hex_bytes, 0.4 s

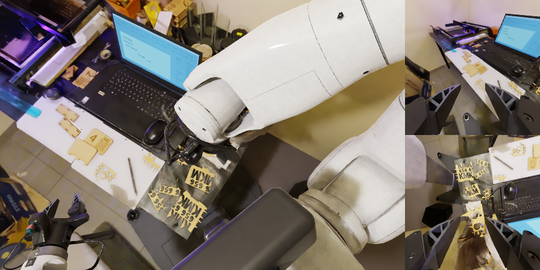R 25 552 154, 1 100 -1, -73 1 68, 51. L -378 660 30, -25 61 75, 94 -1 33, 61. Camera 848, 0 95 32, 100 0 0

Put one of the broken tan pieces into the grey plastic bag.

7967B471280080080096178C8C78908147A380E566
